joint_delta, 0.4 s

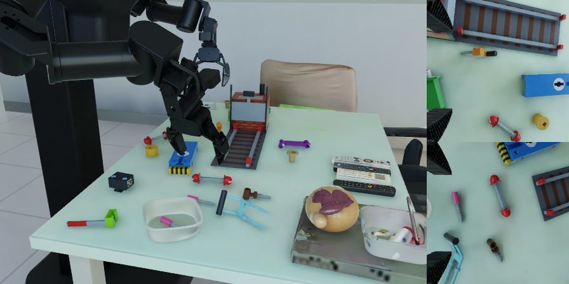R joints -9 -55 29 -119 4 48 60, 361 -233 139, 9 37 -93, 97 -25 -1, 105. L joints 51 49 25 -138 -19 27 -73, 206 323 175, 5 -31 -95, -99 -16 1, 105. Camera 648 -1114 556, -26 89 -37, 96 28 0

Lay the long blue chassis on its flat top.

R498500501501500502499500 L484502457489489524519500
